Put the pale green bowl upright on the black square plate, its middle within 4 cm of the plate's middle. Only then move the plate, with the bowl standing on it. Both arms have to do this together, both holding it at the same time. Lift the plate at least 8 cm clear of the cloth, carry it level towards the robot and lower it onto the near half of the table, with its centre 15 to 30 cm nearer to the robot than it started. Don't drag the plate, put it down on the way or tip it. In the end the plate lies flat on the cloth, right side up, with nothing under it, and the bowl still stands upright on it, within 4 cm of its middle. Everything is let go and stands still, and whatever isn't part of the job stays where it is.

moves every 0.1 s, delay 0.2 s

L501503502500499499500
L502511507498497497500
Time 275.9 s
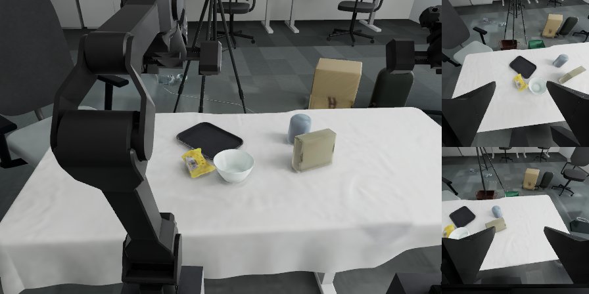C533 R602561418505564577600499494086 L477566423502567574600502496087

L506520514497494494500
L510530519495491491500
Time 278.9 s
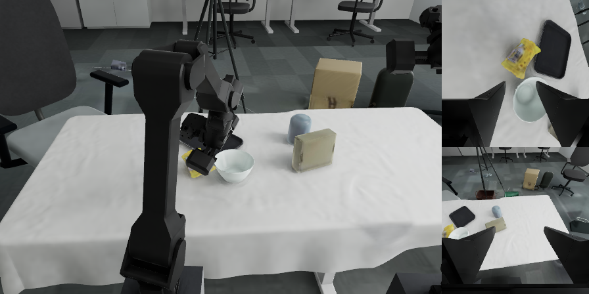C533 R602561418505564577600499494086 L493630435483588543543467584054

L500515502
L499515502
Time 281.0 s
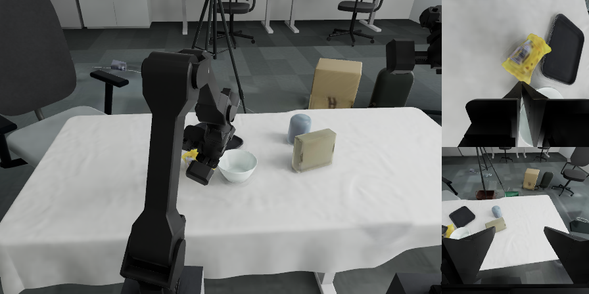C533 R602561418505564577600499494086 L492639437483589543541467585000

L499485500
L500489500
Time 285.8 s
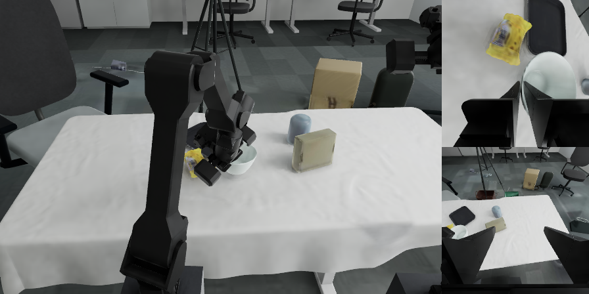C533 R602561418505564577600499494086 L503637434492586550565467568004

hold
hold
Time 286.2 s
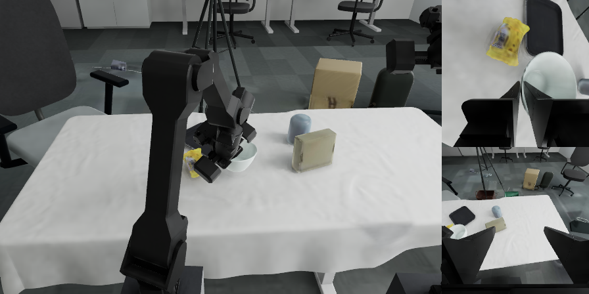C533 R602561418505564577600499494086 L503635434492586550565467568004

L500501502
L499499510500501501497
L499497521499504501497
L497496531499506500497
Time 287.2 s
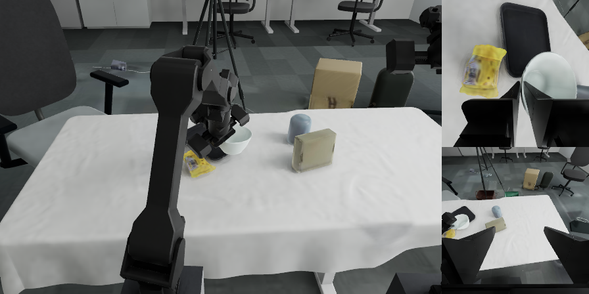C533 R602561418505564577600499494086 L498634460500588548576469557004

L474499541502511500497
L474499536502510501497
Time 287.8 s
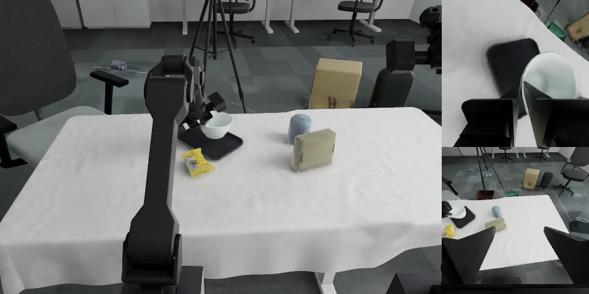C533 R602561418505564577600499494086 L484634481509587549585468541004

L496499503
hold
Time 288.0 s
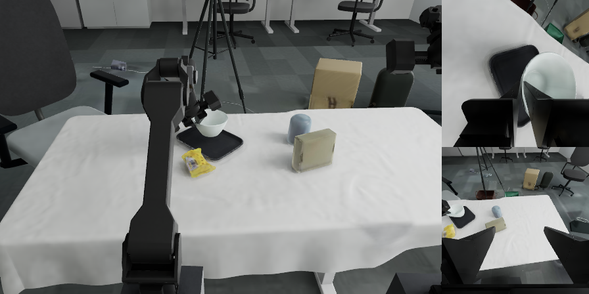C533 R602561418505564577600499494086 L480635484511586550587467538004

hold
hold
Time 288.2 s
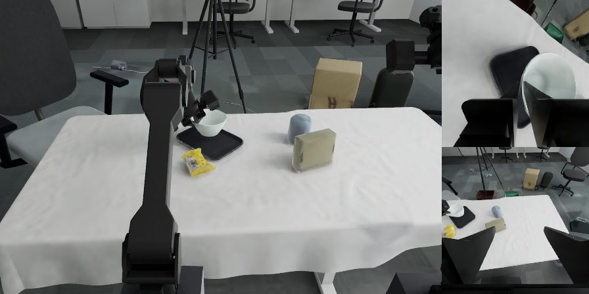C533 R602561418505564577600499494086 L480635484511586549587467538004

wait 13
R500501500500500500460 L501506500
R500500500500500500460 L502512499
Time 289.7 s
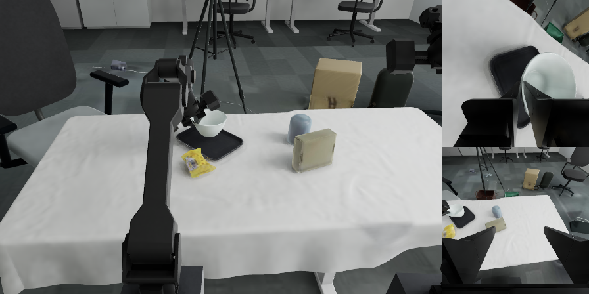C533 R602561418505564577600499494086 L480634484511586549587467538004

R500500500500500500460 L502513499
R500499500500500500480 L501514499
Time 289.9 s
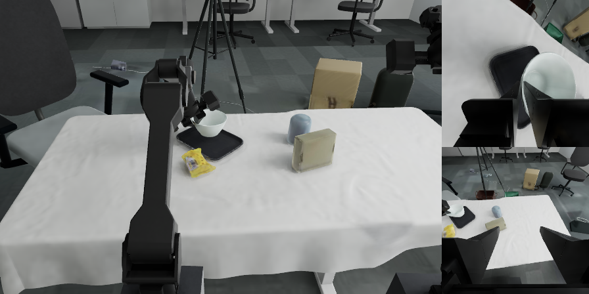C533 R602561418505564577600499494061 L480635484511586550587467537004

L501513499
L501511499
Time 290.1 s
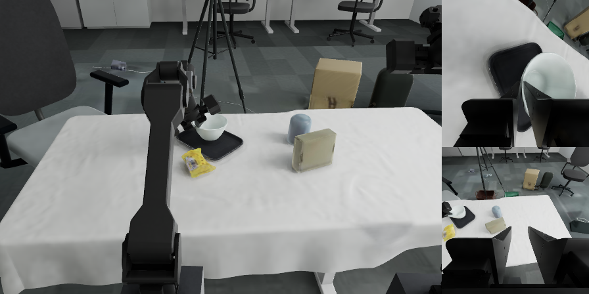C533 R602561418505564577600499494030 L481639483512586549587467537004

L500507499
L501506500
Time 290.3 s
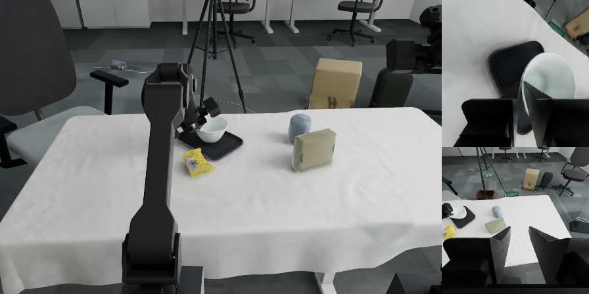C533 R602561418505564577600499494031 L481641483512586550587467537004

L500504500500500500523
L499501500500500500523
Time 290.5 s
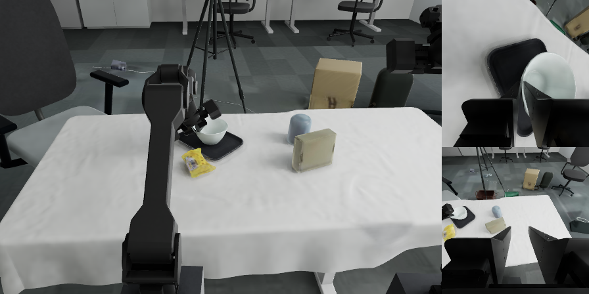C533 R602561418505564577600499494030 L481642483512586550587467537004

L500498500500500500519
hold
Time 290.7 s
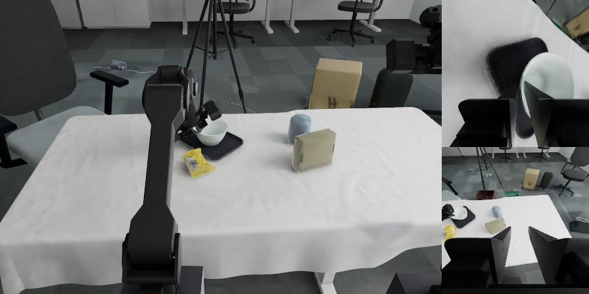C533 R602561418505564577600499494030 L481643483512586550587467537028

L497495499
L496490498
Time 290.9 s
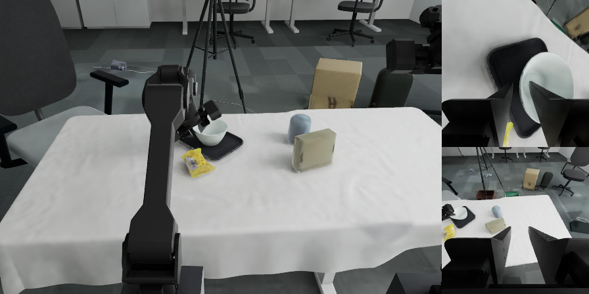C533 R602561418505564577600499494030 L481642483512586549587467537027

L496485498
L497488499
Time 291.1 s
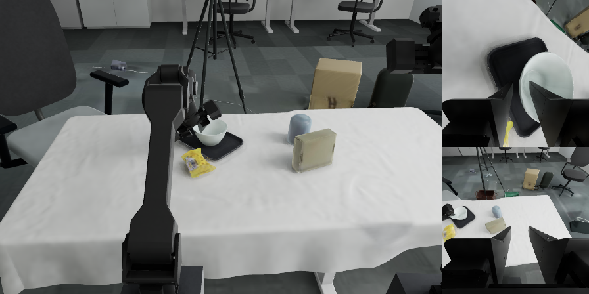C533 R602561418505564577600499494030 L481641483512586549587467537027

L495490500501501500500
L491490501502502500500
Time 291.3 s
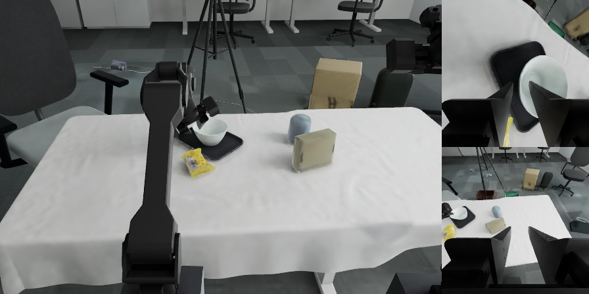C533 R602561418505564577600499494030 L480638483511586549587467537027

L489489500503503500500
L490491500502503501500
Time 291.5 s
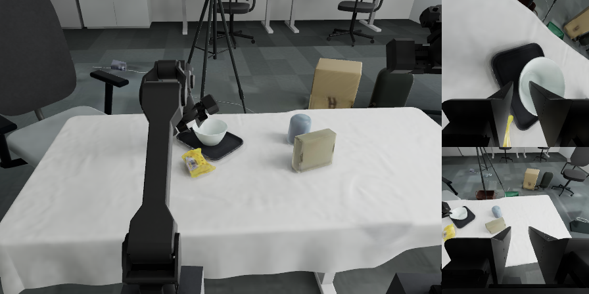C533 R602561418505564577600499494030 L479636483512585550587466536027

L491496503503503501500
L489500505504504501500
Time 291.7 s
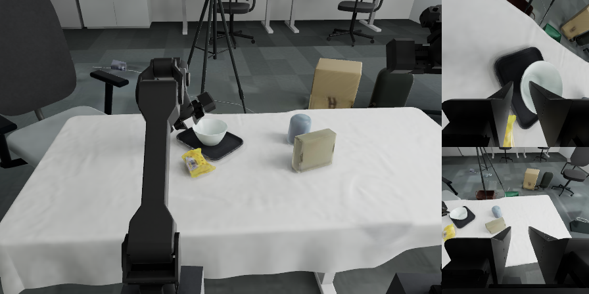C533 R602561418505564577600499494030 L477634483513585552588466534027

L488503505505505501500
L488504504504505501500
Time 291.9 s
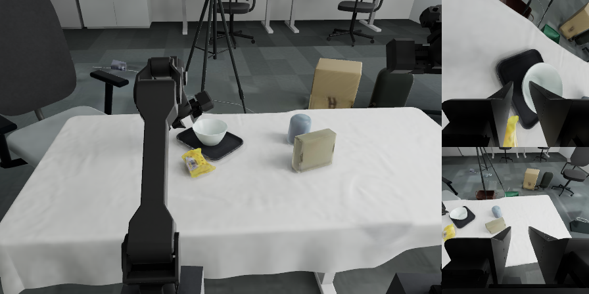C533 R602561418505564577600499494030 L474634485514583554589465530027

L490504504504504500500
L494503502502503500500
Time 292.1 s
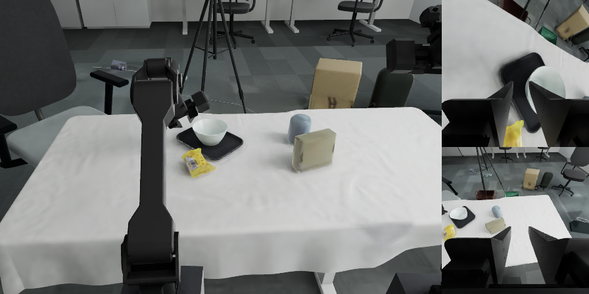C533 R602561418505564577600499494030 L472634485515582556590465527027

L495503502502502500500
L495504502502502501500
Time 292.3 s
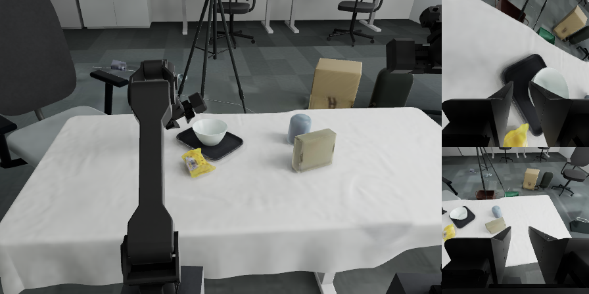C533 R602561418505564577600499494030 L470635486517580558590464523027

L494506502502502501500
L494505502502502500500
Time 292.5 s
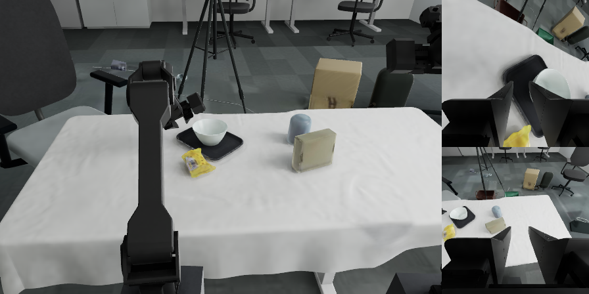C533 R602561418505564577600499494030 L470635487517579558591464522027

L494504502501502500500
L495505502501502500500
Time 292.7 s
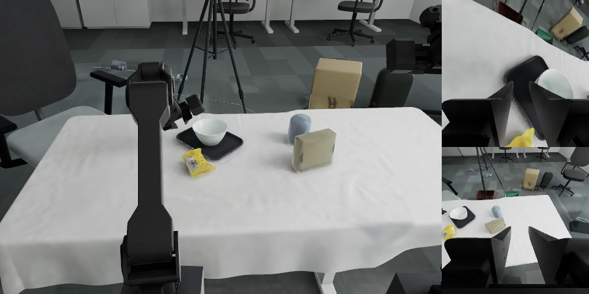C533 R602561418505564577600499494030 L468636487518578559591464520027

L496504502
L496504501501501501500
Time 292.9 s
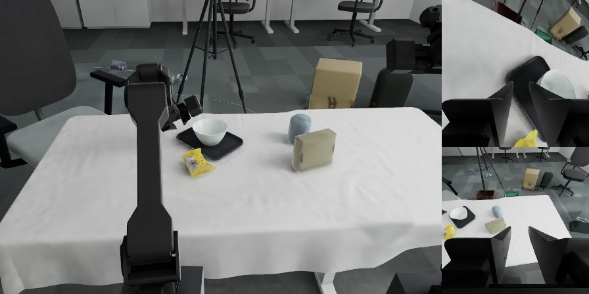C533 R602561418505564577600499494030 L467637487519578560591463519027

L497502501502501501500
L498503501
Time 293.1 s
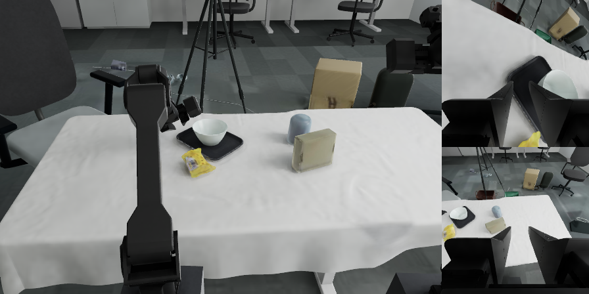C533 R602561418505564577600499494030 L466638488520577560591463517027

L498504501501502500500
L498503502
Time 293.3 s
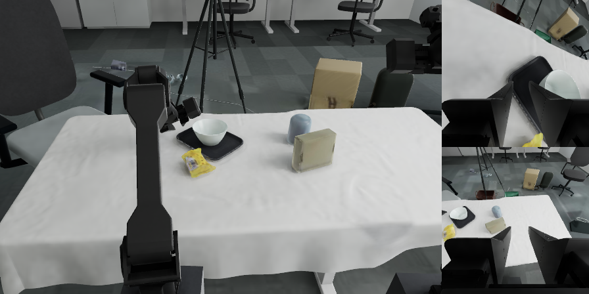C533 R602561418505564577600499494030 L466639488520577561592464516027

L497503501
L496504501501501500500
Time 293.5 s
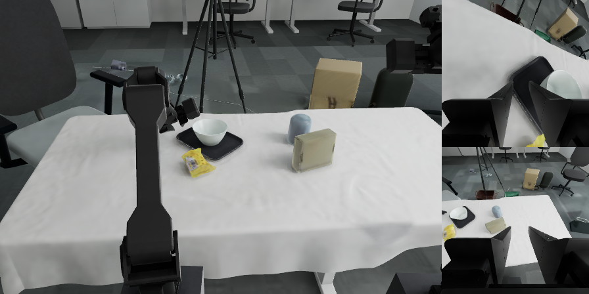C533 R602561418505564577600499494030 L466639488520576561592464515027

L497504501
L497504501
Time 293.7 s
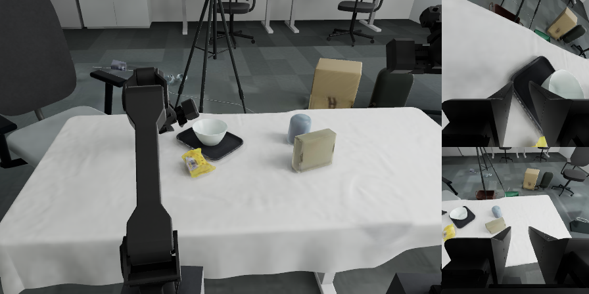C533 R602561418505564577600499494030 L465640489521576562592463514027

L498503501501501500500
L500502500
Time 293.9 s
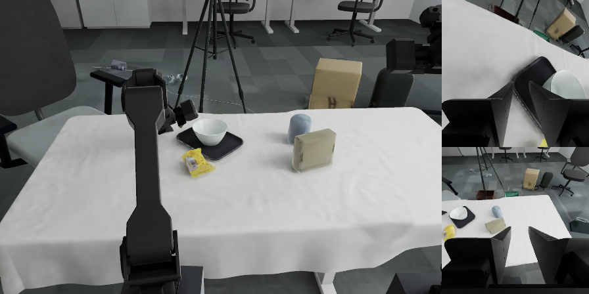C533 R602561418505564577600499494030 L464641489521576562592463513027

hold
hold
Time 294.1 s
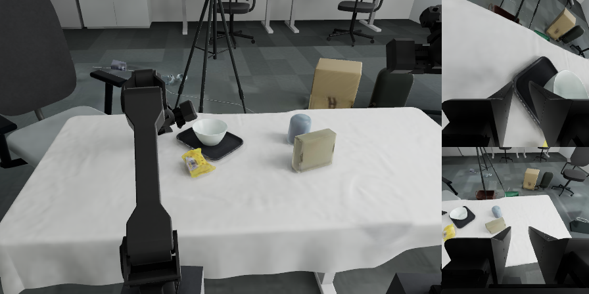C533 R602561418505564577600499494030 L464641489522575562592463513027

hold
hold
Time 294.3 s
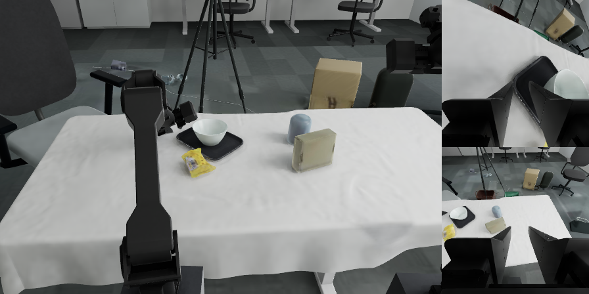C533 R602561418505564577600499494030 L464642489522575562592463512027

R499500503
R497500509
R493500518501499501500
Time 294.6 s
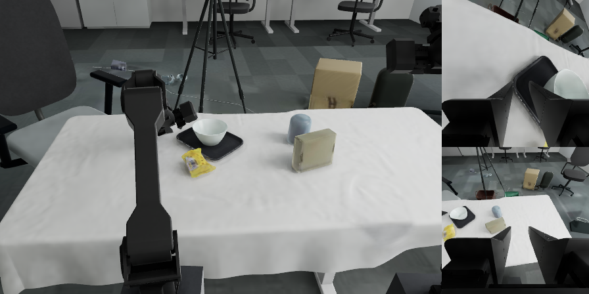C533 R602561418505564577600499494030 L464642489522575562592463512027

R489502528
R485504536501499502500
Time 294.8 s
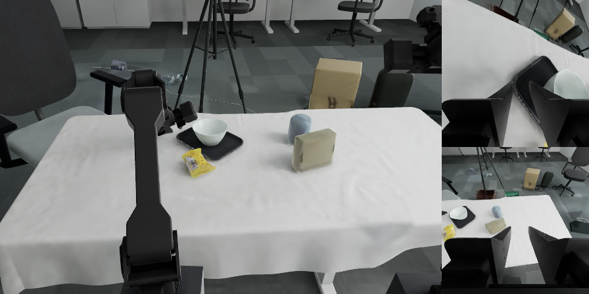C533 R601562420505564577600499495030 L464641489522575562592463512027

R480506543501498503500
R473510549501498503500
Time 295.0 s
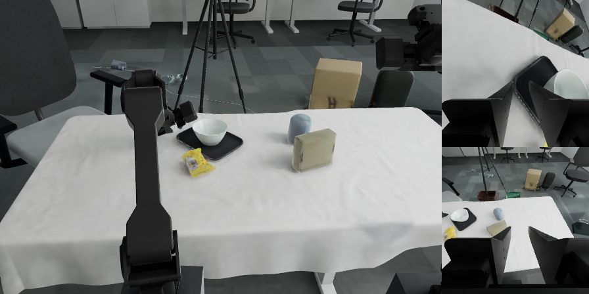C533 R599562426503564577600500496030 L464641489522575562592463512027

R468516554501498503500
R462522557502497504500
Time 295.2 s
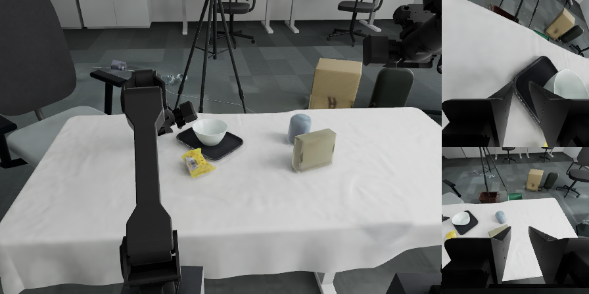C533 R593565438500563577600502498030 L464641489522575562592463512027

R457528557502497504500
R450534555501497504500
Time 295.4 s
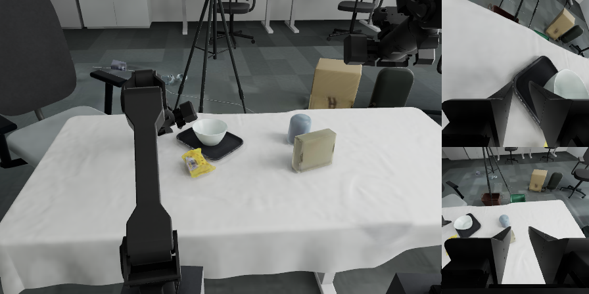C533 R586570449498563578600504499030 L464641489522575562592463512027

R446540552501497504500
R442547548501497505500
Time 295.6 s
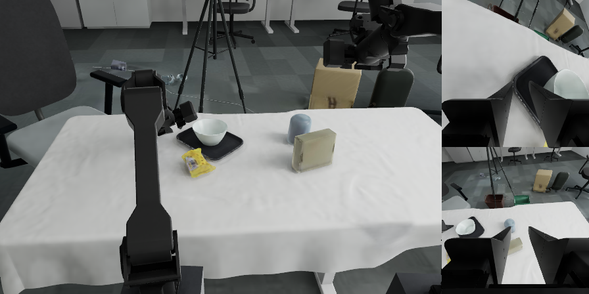C533 R579575458495562578600506501030 L464641489522575562592463512027

R441552542501497504500
R439556535501497504500
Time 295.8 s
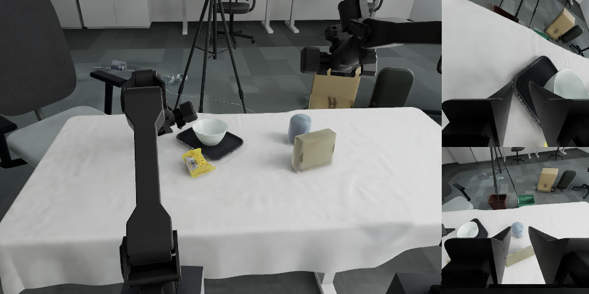C533 R565586471491562578599510504030 L464642489522575562592463512027

R440558527501497504500
R443558521501497505500
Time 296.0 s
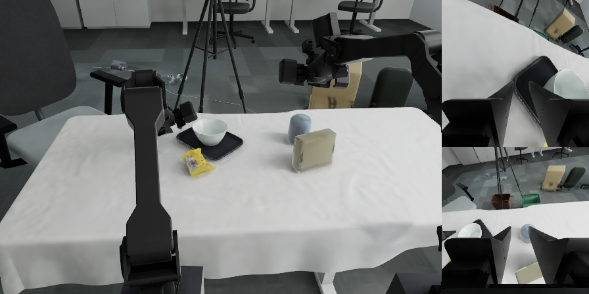C533 R556595476488561578599512505030 L464642489522575562592463512027

R447557514501498504500
R451554508501498504500
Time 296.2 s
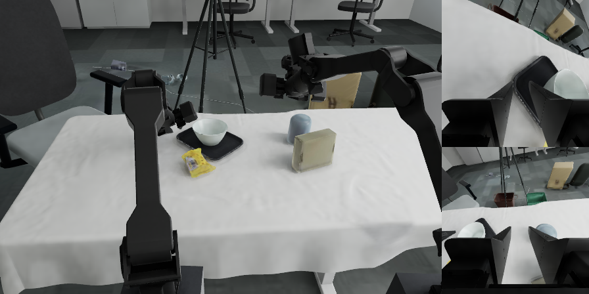C533 R544607481485561578599514508030 L464642489522575562592463512027

R458550503500498503500
R464543500500498503500
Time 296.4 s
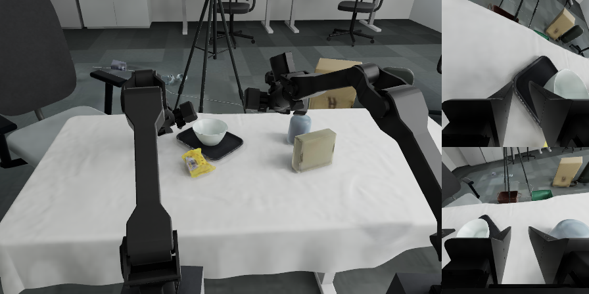C533 R534619484482560578598517509030 L464642489522575562592463512027

R472534498501498503500
R481527498
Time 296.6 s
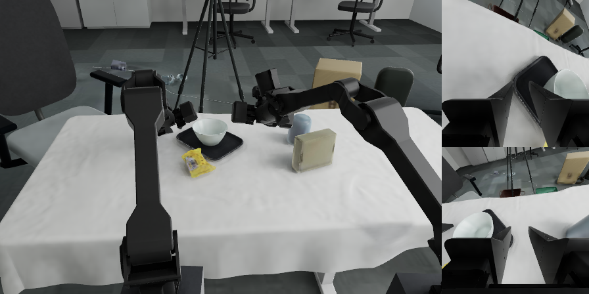C533 R526630484480560577598519511030 L464642489522575562592463512027

R489515499
R496506500
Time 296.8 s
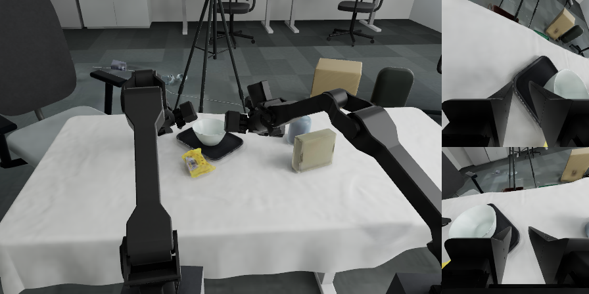C533 R521636483478559578597520512030 L464642489522575562592463512027

R498499500
hold
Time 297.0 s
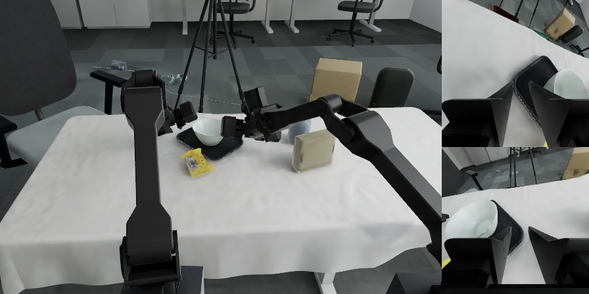C533 R519639483478559578597521512030 L464642489522575562592463512027

hold
hold
